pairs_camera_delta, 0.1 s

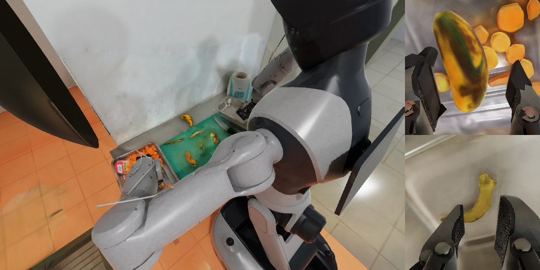R 294 -98 1124, -7 66 75, -50 -67 54, 27. L -240 237 869, -18 43 89, 95 -17 27, 52. Camera 859, 0 -62 -78

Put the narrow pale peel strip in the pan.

R: position x=-29 y=-20 z=-36 rotation rx=+0.0 ry=-0.9 rz=+0.2 grip=+1 | L: position x=+0 y=+0 z=+0 rotation rx=+0.0 ry=+0.1 rz=+0.1 grip=+1
